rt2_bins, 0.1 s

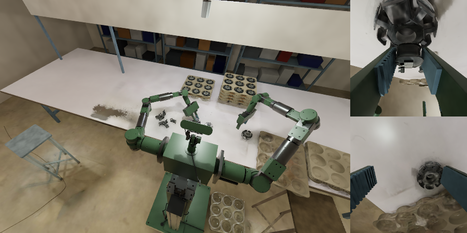R 485 -316 161, 0 0 -100, 82 -57 0, 86. L 512 55 60, -26 -59 -77, 91 -41 0, 32. Camera -407 -39 1101, 63 21 -75, 33 -95 1

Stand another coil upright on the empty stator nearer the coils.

0 128 128 128 128 128 128 0 128 128 127 128 128 128 255
